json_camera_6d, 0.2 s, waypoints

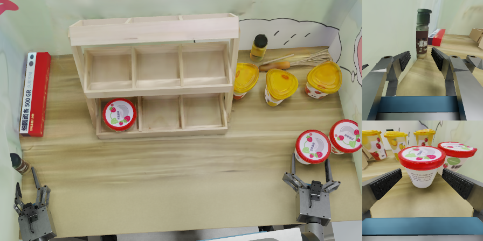R 382 108 1257, 16 -73 67, 98 17 -5, 93. L -465 164 1260, -39 -76 52, 91 -38 13, 50. Camera 1277, 0 -32 -95
{"right": {"position": [0.382, 0.108, 1.257], "rotation": [0.072, -0.668, -0.741, 0.985, 0.166, -0.054], "gripper": 0.093}, "left": {"position": [-0.465, 0.164, 1.260], "rotation": [-0.102, -0.528, -0.843, 0.915, -0.383, 0.129], "gripper": 0.050}}

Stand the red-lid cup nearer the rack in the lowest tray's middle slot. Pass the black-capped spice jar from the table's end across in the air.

{"right": {"position": [0.384, 0.102, 1.261], "rotation": [0.072, -0.665, -0.743, 0.984, 0.169, -0.057], "gripper": 0.093}, "left": {"position": [-0.469, 0.158, 1.263], "rotation": [-0.100, -0.533, -0.840, 0.915, -0.382, 0.133], "gripper": 0.051}}
